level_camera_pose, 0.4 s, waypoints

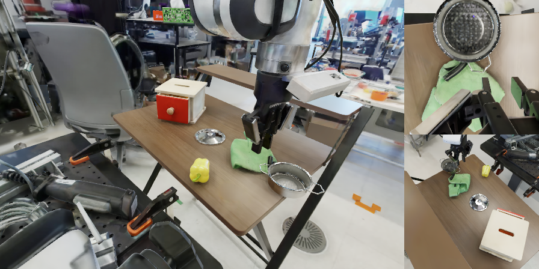R 146 261 405, 0 100 -1, -80 0 -60, 32. Camera 355, 2 51 86, 100 -4 0
R537565351500600499420500440032

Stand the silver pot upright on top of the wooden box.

R546563336499600500420499439032
